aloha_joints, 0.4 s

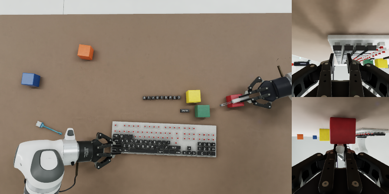R joints -18 36 -4 -97 51 79 34, 535 -381 64, -26 90 -35, -96 -28 -1, 15. L joints -7 -8 -16 -156 -85 126 -37, 337 124 40, -4 -82 -57, 100 -5 0, 28. Camera 457 4 867, 11 0 -99, -1 -100 0
[-0.124, -0.140, -0.288, -2.728, -1.481, 2.207, -0.653, 0.31, -0.311, 0.630, -0.078, -1.699, 0.894, 1.374, 0.597, 0.17]

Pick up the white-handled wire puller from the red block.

[-0.124, -0.140, -0.289, -2.729, -1.470, 2.212, -0.663, 0.32, -0.290, 0.591, -0.061, -1.637, 0.808, 1.317, 0.636, 0.00]
